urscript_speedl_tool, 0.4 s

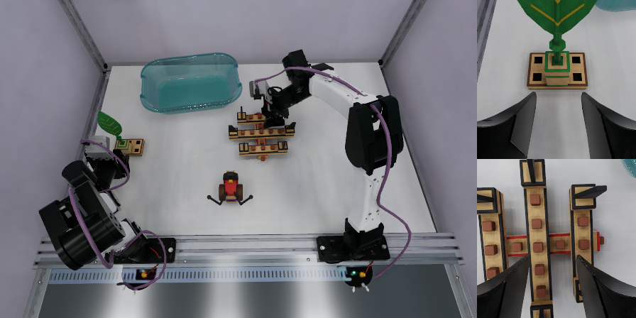R 80 768 565, -71 70 1, -3 -5 100, 51. L -391 800 446, 1 26 96, 100 0 -1, 51. Camera 872, -1 88 48, 100 1 0

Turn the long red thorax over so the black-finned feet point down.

speedl(in_tool([0.001, 0.001, 0.000, 0.00, 0.00, 0.00]), a=5) # right
rq_move(101) # right
speedl(in_tool([0.001, -0.001, 0.000, 0.00, 0.01, 0.00]), a=5) # left
rq_move(104) # left
